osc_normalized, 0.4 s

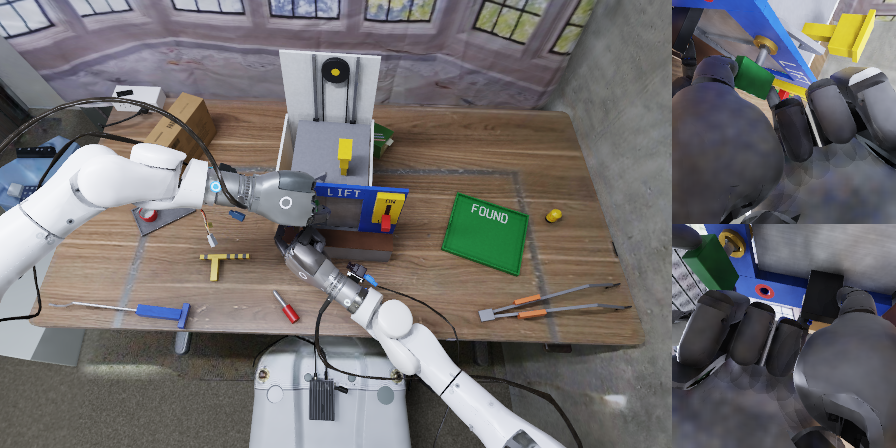R 507 87 156, 99 13 -11, 3 -79 -61, 34, tips -54 -138 239, -50 -180 238, -21 -141 139, -5 -146 136, 10 -156 126. L 496 60 256, 58 -24 -78, -8 -97 24, 37, tips -48 140 229, -49 189 228, -19 147 133, 2 149 132, 19 156 121. Camera 150 12 880, 44 -1 -90, 1 -100 2

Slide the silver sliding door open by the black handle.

[-0.004, -0.003, -0.004, 0.000, 0.000, 0.000, 0.23, 0.000, 0.000, 0.000, 0.000, 0.000, 0.000, 0.000, 0.000, 0.000, 0.000, 0.000, 0.000, 0.000, 0.000, 0.000, 0.001, 0.003, -0.002, -0.122, 0.006, -0.004, 1.00, 0.000, 0.000, 0.000, 0.000, 0.000, 0.000, 0.000, 0.000, 0.000, 0.000, 0.000, 0.000, 0.000, 0.000, 0.000]
